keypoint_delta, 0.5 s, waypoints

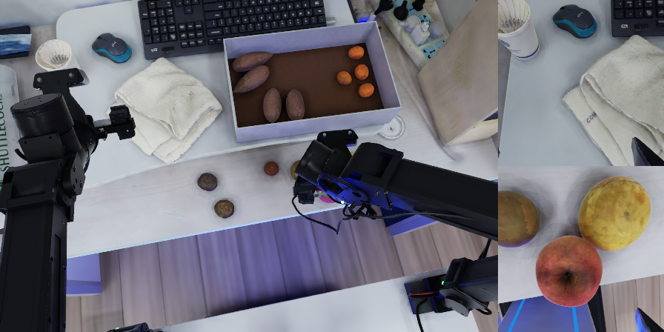R 177 727 194, 8 97 25, 99 -9 5, 86. L -273 606 290, -13 68 72, 99 1 17, 87. Camera 821, 1 95 31, 100 -1 0

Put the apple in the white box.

R501557513500500505509496502 L498499498510495502500497505
